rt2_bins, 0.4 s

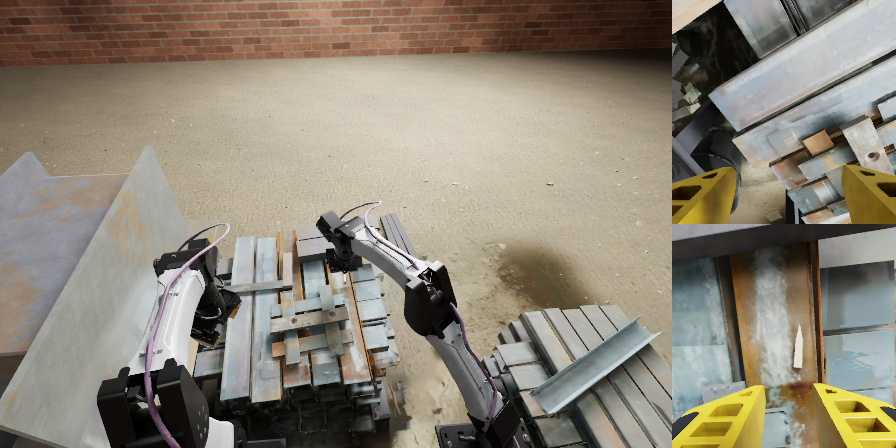R 462 8 78, 29 2 -96, 3 -100 -1, 27. L 242 311 173, 0 -1 -100, 92 -39 0, 59. Camera -110 63 858, 70 -4 -71, -7 -100 -1

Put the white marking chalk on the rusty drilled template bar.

0 128 128 120 127 128 127 186 128 128 128 128 128 128 96
